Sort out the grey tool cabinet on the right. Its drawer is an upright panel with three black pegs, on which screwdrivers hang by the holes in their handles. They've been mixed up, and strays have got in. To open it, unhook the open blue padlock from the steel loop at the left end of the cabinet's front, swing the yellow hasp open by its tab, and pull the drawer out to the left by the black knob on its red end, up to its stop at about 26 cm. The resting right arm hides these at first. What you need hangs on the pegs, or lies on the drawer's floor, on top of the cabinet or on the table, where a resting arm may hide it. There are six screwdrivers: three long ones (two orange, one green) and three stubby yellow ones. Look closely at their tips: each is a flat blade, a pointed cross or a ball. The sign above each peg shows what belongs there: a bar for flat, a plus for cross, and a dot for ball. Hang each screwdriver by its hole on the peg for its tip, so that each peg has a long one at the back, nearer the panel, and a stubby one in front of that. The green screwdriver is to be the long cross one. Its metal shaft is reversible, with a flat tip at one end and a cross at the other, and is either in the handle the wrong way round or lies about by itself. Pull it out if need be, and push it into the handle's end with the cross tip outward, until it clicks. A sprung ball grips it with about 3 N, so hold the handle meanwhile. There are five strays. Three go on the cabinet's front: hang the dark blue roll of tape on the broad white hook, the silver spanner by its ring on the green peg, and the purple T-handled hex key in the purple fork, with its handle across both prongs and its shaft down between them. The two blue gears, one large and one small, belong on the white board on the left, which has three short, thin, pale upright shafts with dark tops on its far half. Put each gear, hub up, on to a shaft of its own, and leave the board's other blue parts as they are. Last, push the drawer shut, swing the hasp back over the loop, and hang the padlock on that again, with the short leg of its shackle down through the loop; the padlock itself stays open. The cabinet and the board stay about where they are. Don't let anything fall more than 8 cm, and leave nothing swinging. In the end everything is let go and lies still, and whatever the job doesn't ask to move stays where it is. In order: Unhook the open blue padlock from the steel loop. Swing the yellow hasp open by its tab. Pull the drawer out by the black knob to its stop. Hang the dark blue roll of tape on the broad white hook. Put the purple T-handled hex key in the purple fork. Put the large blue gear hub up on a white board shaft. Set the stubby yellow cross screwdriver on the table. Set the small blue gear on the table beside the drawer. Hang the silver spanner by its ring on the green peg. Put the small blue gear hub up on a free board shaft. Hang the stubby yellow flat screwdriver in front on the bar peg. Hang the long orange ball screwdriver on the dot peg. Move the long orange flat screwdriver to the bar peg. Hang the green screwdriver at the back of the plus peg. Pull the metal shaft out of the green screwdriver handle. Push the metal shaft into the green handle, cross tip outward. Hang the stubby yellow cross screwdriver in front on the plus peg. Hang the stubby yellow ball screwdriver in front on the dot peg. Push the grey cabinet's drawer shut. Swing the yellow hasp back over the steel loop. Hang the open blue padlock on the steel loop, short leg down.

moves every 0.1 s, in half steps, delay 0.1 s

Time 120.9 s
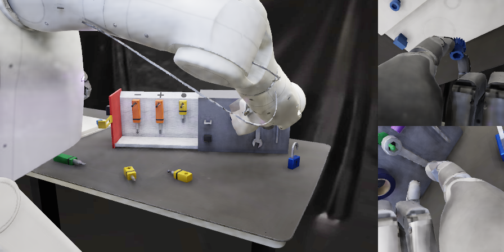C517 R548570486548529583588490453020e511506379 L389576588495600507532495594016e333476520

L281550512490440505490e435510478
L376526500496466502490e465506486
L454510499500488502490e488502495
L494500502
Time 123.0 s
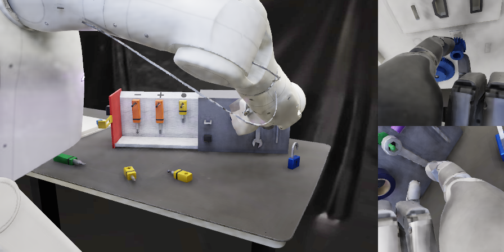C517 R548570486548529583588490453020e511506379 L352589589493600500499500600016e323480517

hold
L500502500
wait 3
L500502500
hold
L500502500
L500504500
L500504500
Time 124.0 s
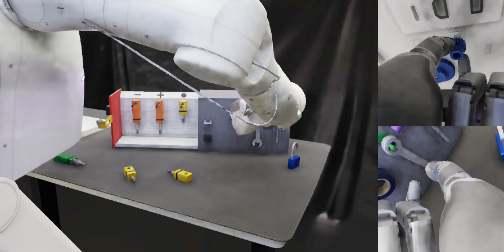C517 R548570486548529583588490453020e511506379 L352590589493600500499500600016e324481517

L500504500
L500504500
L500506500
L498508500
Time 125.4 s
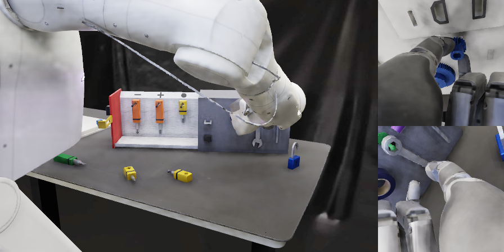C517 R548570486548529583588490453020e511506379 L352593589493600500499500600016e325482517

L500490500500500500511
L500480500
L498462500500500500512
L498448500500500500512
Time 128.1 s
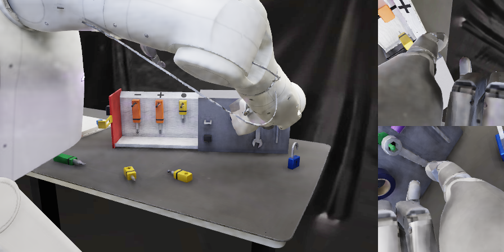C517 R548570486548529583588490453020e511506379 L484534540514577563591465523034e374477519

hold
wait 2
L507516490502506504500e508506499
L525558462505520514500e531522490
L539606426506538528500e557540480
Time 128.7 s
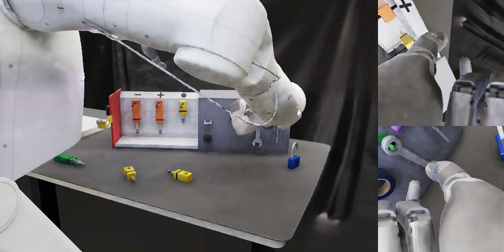C517 R548570486548529583588490453020e511506379 L486539536514576564594469516034e378480517

L540632402510548539500e570550468
L531630398512548539500e571552463
L520608409510540533500e558544464
L510566443509526521500e536528474
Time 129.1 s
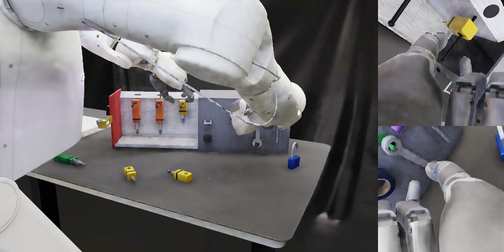C517 R548570486548529583588490453020e511506379 L492563519515575564599494484034e389487512

L504526476503510508500e515510489
L500504496
hold
hold
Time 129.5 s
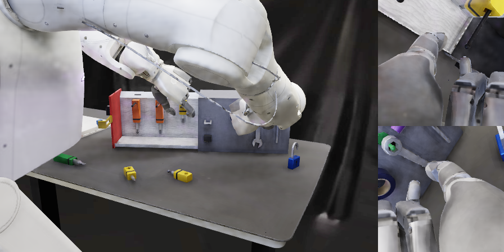C517 R548570486548529583588490453020e511506379 L493569513515574565597500477034e393491509

hold
L508498529498502498500e494510504
L512498589e484532507
L501504606500500502500e482536507
L492506556e492518503
L497502508
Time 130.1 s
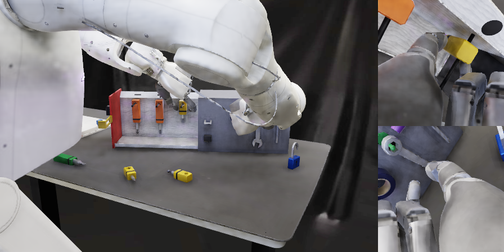C517 R548570486548529583588490453020e511506379 L494569529516575565597501476034e391495510

hold
hold
hold
L500500500500500500464
L500500500500500500464
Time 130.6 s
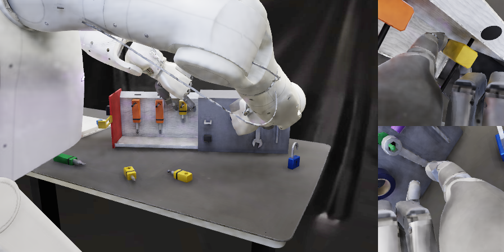C517 R548570486548529583588490453020e511506379 L494569529516575565597501476022e391496510

L500500500500500500481
L500500500500500500481
L500500500500500500481
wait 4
L498498498
L496498496
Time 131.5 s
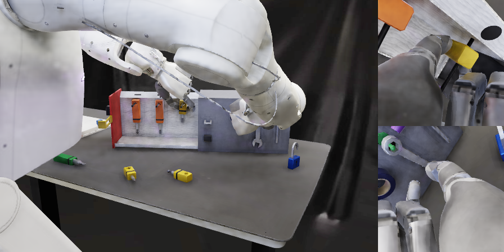C517 R548570486548529583588490453020e511506379 L494569528516575564597501476022e391495510

L497498488500496500490
L499498480e514472495
L500498476500494500490e518466493
L499496478502494500490
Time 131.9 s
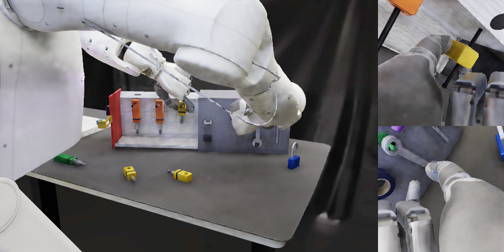C517 R548570486548529583588490453020e511506379 L493568525513575565598501479022e392493510

L500500476500494500490
L500500476500494498490
L498500476e512478493
L497500478e514474493
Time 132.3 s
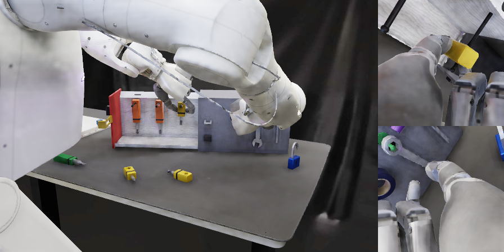C517 R548570486548529583588490453020e511506379 L493569519511575565598500483022e393491509

L499498480
L499500478
L499500478
L498500476
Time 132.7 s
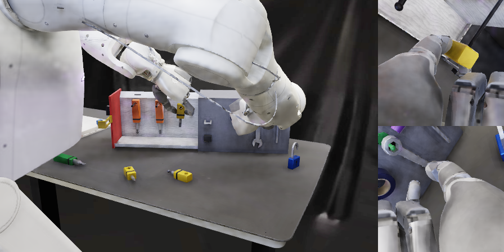C517 R548570486548529583588490453020e511506379 L493569515512575566598500482022e395488508

L497500478
L499500480
L501500486
L473472486
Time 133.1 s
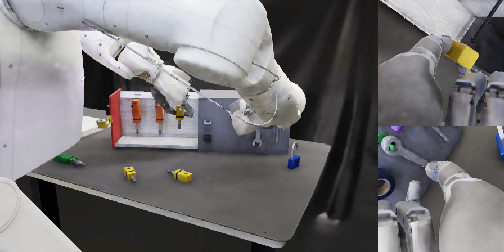C517 R548570486548529583588490453020e511506379 L492569511512575566598500482022e394487509

L443444482
L464462496
L492492501
hold
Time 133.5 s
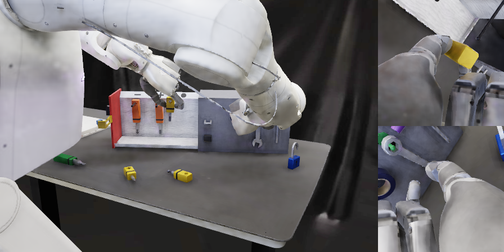C517 R548570486548529583588490453020e511506379 L485562508512575566598500482022e388483513

hold
L499464540504490498490e485492509
L488384623510472493490e448478527
L464324682515458487490e419468537
L456352649511464489490e432474528
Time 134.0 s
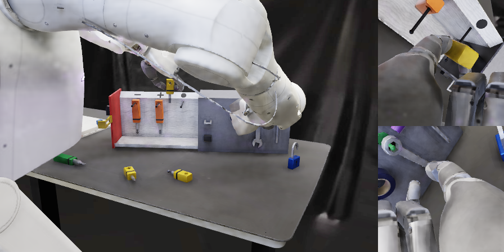C517 R548570486548529583588490453020e511506379 L482540531502570572600496501022e382481516

L476434565504484494490e469490512
L495490510
hold
hold
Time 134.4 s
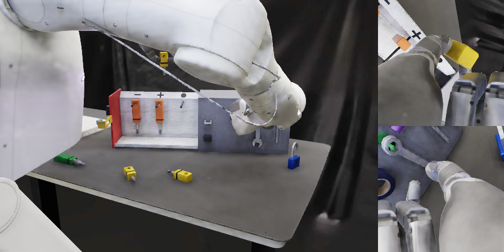C517 R548570486548529583588490453020e511506379 L479532538499568573600493507022e376478518

hold
R478480493500500500516
R457458485500500500516
R451450481500502500508
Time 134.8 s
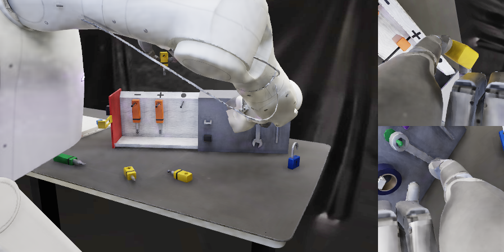C517 R543565485547529583588491453034e511501376 L479532538499568573600493507022e376478518

R449452483
R451452481
R451452481
R475474488
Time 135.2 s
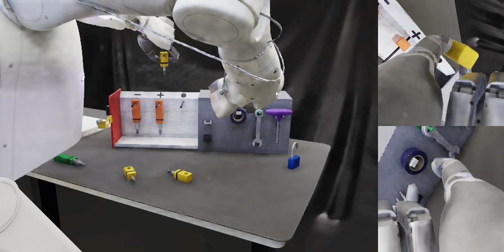C517 R532555481548529583588491452034e511490370 L479532539499568573600493507022e376478518

R494494498
hold
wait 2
R492506505500498502500e502508502
R467524522498494506500e505530510
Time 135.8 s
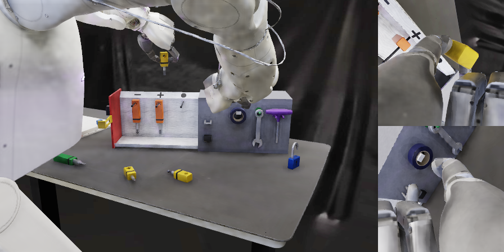C517 R530554481548530583588491453034e510489370 L479532539499568573600493507022e376478518

R429544543495488510500e509556523
R396554563495482512500e508578537
R365554575495476512500e505592550
R340546584495470512500e498596566
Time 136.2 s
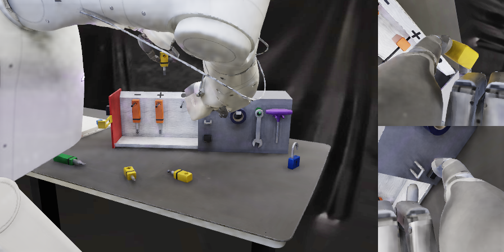C517 R513564491537535586592496462034e511500376 L479532539499568573600493507022e376478518

R324530589497466510500e493594580
R322512581500464506500e485584583
R331498569502464502500e479572583
R352488555504470500500e477556575
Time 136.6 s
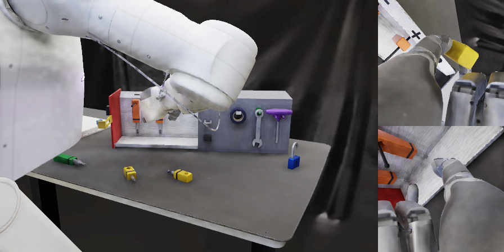C517 R472569511509539592600501490034e509520393 L479532539499568573600493507022e376478518

R387486539502476500500e480538559
R432490522502486498500e488520537
R475496508e495506514
R496498502
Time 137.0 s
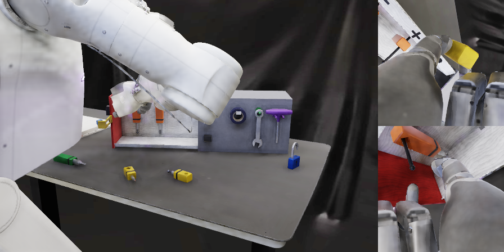C517 R456567516499537593600500501034e506526403 L479532539499568573600493507022e376478518

hold
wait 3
R505502520e495508518
R510502565e480522555
R506500593498498498500e469528580
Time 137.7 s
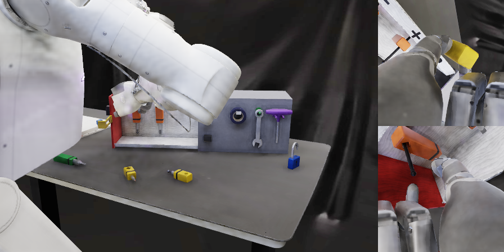C517 R457568522499537593600499501035e504528407 L479532539499568573600493507022e376478518

R499496574e472520566
R496496532e486508529
R498500506
hold
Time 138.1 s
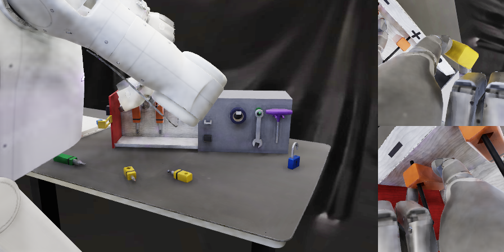C517 R457567532499538593600499502035e500531416 L479532539499568573600493507022e376478518

hold
hold
R498498500500500500464
R500498500500500500464
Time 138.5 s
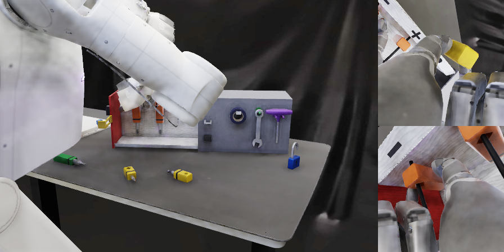C517 R457567532499538593600499502021e500531416 L479532539499568573600493507022e376478518

R500500500500500500482
R500500500500500500482
R500500500500500500482
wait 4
R500498498
R502496496502500500490
R503498488
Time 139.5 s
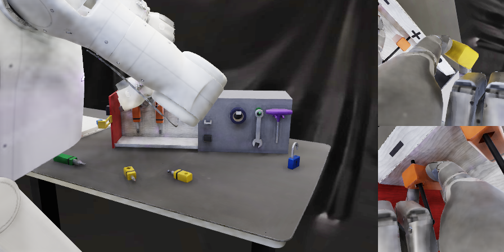C517 R457567531499537593600499502021e501531415 L479532539499568573600493507022e376478518

R499500478
R500502476
R500500476
R500500476
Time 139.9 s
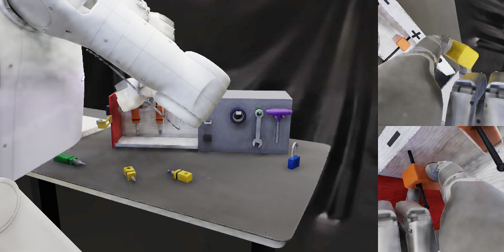C517 R457567527499537593600499502021e502530411 L479532539499568573600493507022e376478518

R500500476
R500500476
R500500476
R500500476
